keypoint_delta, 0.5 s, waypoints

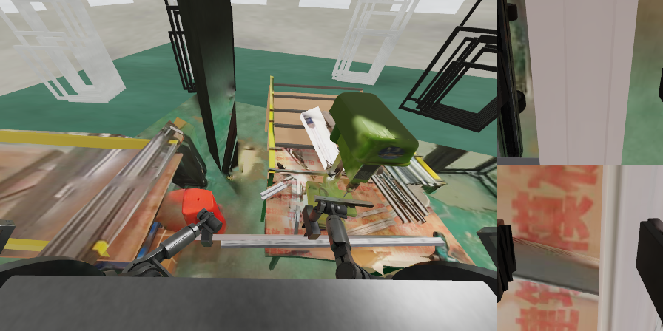R 355 1029 408, -1 100 -1, 0 -1 -100, 47. L -215 1060 382, 0 100 0, 0 0 100, 60. Base. Camera 1094, 1 73 68, 100 -1 0

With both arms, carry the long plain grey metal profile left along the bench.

R501503501501500495500500504 L498504500500500496500500505 B500500500
